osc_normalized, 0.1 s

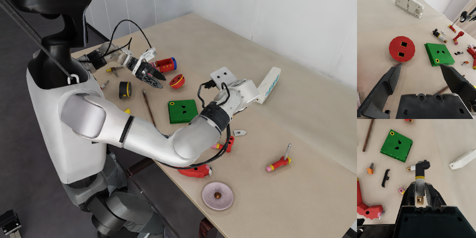R 370 -143 118, 27 50 -82, 96 -13 24, 19. L 332 158 48, 57 -66 -49, -61 -74 29, 81. Camera -66 -547 624, 40 61 -69, 83 -56 0

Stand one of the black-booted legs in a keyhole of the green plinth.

[-0.021, 0.050, 0.014, -0.061, -0.030, 0.088, 0.84, 0.000, 0.000, 0.000, 0.000, 0.000, 0.000, -1.00]
